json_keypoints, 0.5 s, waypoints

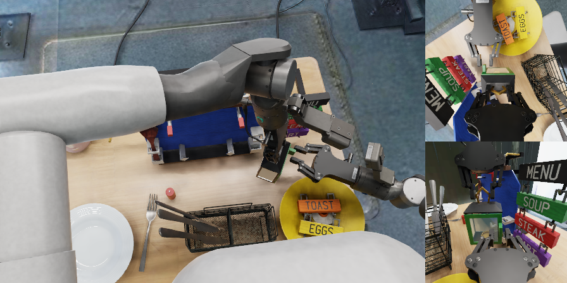R 332 -187 139, 49 87 0, 87 -49 0, 22. L 328 -130 208, -13 -22 -97, -87 50 0, 32. Camera 96 43 912, 36 -5 -93, -13 -99 0
{"right": {"points": [273.3, -291.3, 138.5, 313.7, -176.3, 138.7, 350.7, -197.2, 138.7]}, "left": {"points": [343.1, -103.8, 323.6, 305.0, -117.0, 207.6, 350.2, -143.1, 207.5]}}

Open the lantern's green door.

{"right": {"points": [279.8, -280.6, 139.5, 321.7, -166.2, 139.1, 357.8, -187.0, 139.5]}, "left": {"points": [342.7, -103.6, 322.7, 318.6, -124.9, 206.6, 335.9, -134.9, 206.6]}}
